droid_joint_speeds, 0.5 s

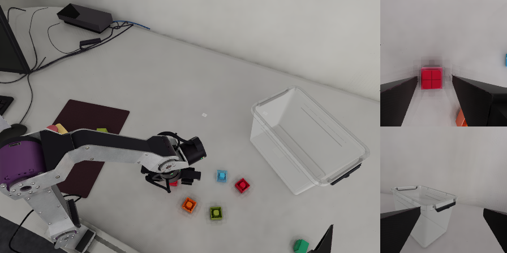R joints -1 2 2 1 -1 -7, 239 -294 222, 100 1 -1, 1 -99 12, 89. L joints -37 102 52 -34 -8 -55, 258 130 30, 18 5 -98, 32 -95 1, 52. Camera 34 -34 729, 50 24 -83, 44 -90 0

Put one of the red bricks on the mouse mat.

[0.00, 0.00, 0.00, 0.00, 0.00, 0.00, 0.00, 0.01, 0.03, 0.00, 0.02, 0.00, 0.02, 1.00]
